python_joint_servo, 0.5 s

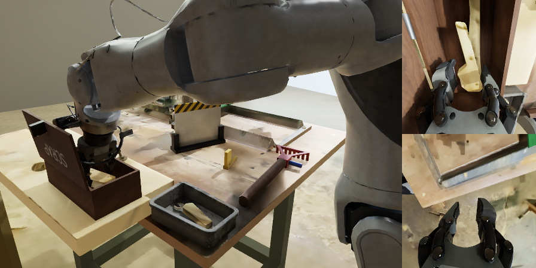R joints -115 62 73 -81 -23 -57 -31, 439 -394 199, 12 41 -91, 96 -28 0, 34. L joints 20 -6 -15 -88 1 1 -55, 434 518 85, 35 -1 -94, -4 -100 0, 45. Camera -155 789 427, 64 -67 -37, -73 -69 0
right.servo_j([-2.012, 1.088, 1.279, -1.415, -0.404, -0.999, -0.532])
right.gripper.move(0.034)
left.servo_j([0.352, -0.112, -0.262, -1.538, 0.009, 0.017, -0.955])
left.gripper.move(0.045)

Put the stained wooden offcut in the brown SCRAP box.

left.servo_j([0.353, -0.120, -0.262, -1.532, 0.014, 0.020, -0.963])
left.gripper.move(0.060)
